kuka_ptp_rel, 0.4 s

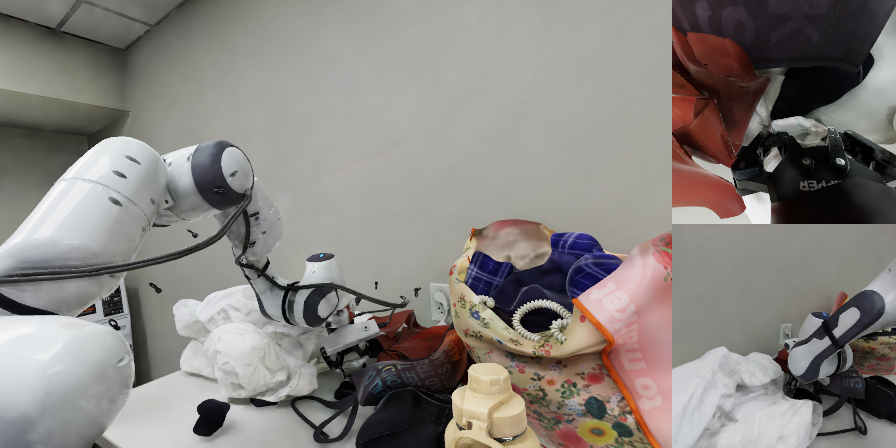R joints 23 41 -11 -103 17 164 -50, 724 150 25, 36 6 -93, -72 66 -23, 55. Camera -60 -444 427, 79 62 -1, 61 -78 -8

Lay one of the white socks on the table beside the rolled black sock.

PTP_REL {A1 0.05, A2 -0.10, A3 -0.04, A4 -0.11, A5 0.06, A6 0.00, A7 0.00}
GRIP(53.8)
